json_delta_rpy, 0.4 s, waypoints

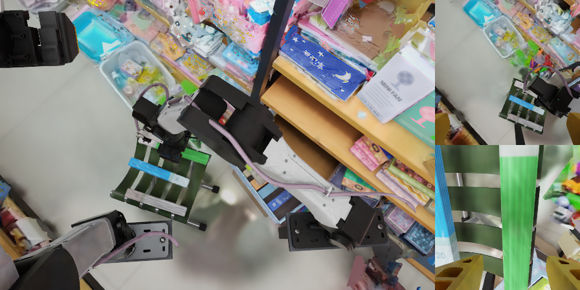R 261 131 -182, 1 5 -100, 93 -38 -1, 48. L 275 277 326, 52 1 -85, 0 -100 -1, 93. Camera -2 27 704, 28 -2 -96, -6 -100 0

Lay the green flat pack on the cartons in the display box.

{"right": {"position": {"x": 4.1, "y": -1.0, "z": -43.2}, "rotation": {"roll": 0.2, "pitch": -0.1, "yaw": 0.3}}, "left": {"position": {"x": 0.0, "y": -0.1, "z": 0.1}, "rotation": {"roll": 0.0, "pitch": -0.1, "yaw": 0.0}, "grip": 1.00}}
